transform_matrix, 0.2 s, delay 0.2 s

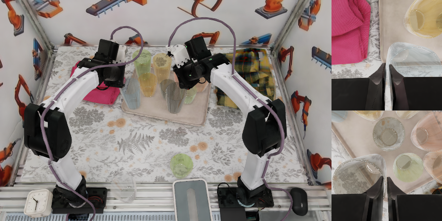R 400 -76 170, 40 45 -80, 72 -70 -3, 4. L 416 168 152, 55 -17 -82, -21 -98 6, 4. Camera -166 -4 960, 49 -1 -87, 0 -100 1
right matrix: 0.570 0.717 0.402 0.400 0.560 -0.697 0.448 -0.076 0.601 -0.030 -0.799 0.170; gripper: 0.004
left matrix: 0.809 -0.208 0.550 0.416 -0.135 -0.976 -0.171 0.168 0.572 0.064 -0.818 0.152; gripper: 0.004

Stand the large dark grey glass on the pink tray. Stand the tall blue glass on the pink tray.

right matrix: 0.576 0.733 0.360 0.400 0.578 -0.678 0.455 -0.072 0.578 -0.054 -0.814 0.145; gripper: 0.000
left matrix: 0.804 -0.201 0.559 0.424 -0.133 -0.978 -0.160 0.168 0.579 0.055 -0.813 0.144; gripper: 0.000
